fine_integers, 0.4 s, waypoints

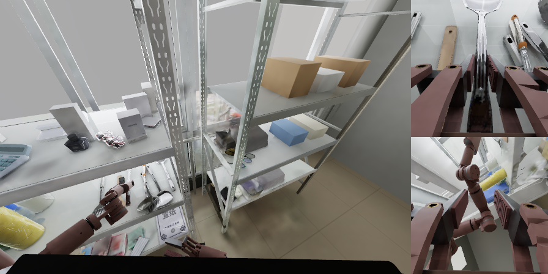R 202 123 226, 27 96 -3, -52 12 -84, 37. L 557 481 60, 66 29 -69, 40 -91 1, 17. Base. Camera 58 -1 811, 79 1 -61, 1 -100 0
20232,12286,22640,-14665,6549,2236,3665,55705,48139,5969,-26923,-5712,-11538,1678,0,0,0

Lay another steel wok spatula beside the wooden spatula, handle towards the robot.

20253,12294,22663,-14652,6542,2228,3754,55696,48159,5650,-26854,-5784,-11263,0,-8,2,-1
